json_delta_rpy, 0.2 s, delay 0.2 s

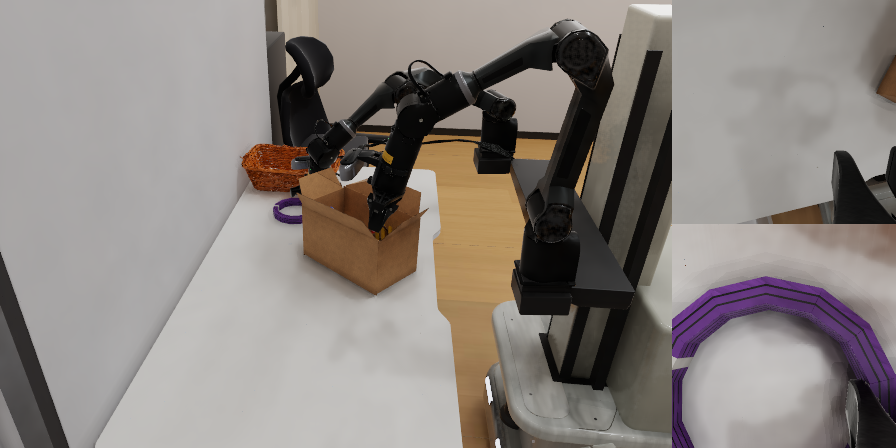R 490 -220 19, 16 -38 -91, -93 -37 -1, 14. L 297 282 256, 25 -6 -97, -22 -98 0, 23. Camera 276 1183 758, 9 -87 -49, -99 -11 0

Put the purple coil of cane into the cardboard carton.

{"right": {"position": {"x": -13.7, "y": 0.4, "z": 18.0}, "rotation": {"roll": 3.8, "pitch": 1.2, "yaw": -1.5}, "grip": 0.00}, "left": {"grip": 0.24}}
